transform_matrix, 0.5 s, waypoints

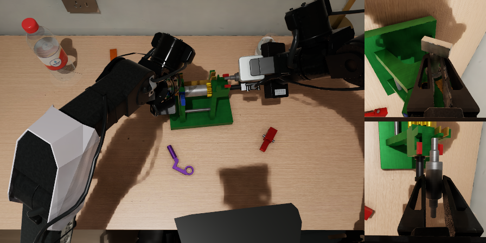R 391 -119 169, 36 50 -79, 91 -1 41, 18. L 417 56 100, 46 -13 -88, 89 -1 46, 11. Camera 100 56 683, 37 -4 -93, -12 -99 0
right matrix: -0.197 0.912 0.360 0.391 0.865 -0.012 0.501 -0.119 0.461 0.410 -0.787 0.169; gripper: 0.018
left matrix: 0.070 0.886 0.458 0.417 0.991 -0.010 -0.133 0.056 -0.113 0.463 -0.879 0.100; gripper: 0.011

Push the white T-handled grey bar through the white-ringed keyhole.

right matrix: -0.196 0.912 0.360 0.391 0.865 -0.012 0.501 -0.119 0.462 0.409 -0.787 0.168; gripper: 0.000
left matrix: 0.061 0.929 0.365 0.419 0.991 -0.013 -0.134 0.053 -0.120 0.370 -0.921 0.098; gripper: 0.023
